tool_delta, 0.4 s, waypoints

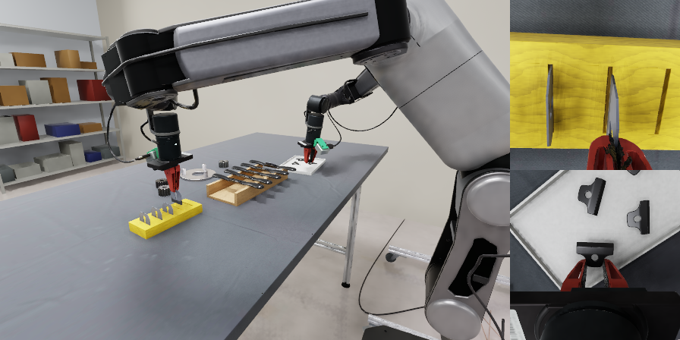R 224 308 1124, -7 99 15, 89 -1 47, 22. L -212 269 694, 3 100 5, 59 -6 81, 1. Camera 353, 0 30 95, 100 0 0

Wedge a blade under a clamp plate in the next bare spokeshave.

R503480469503488515484 L496545470488502502499
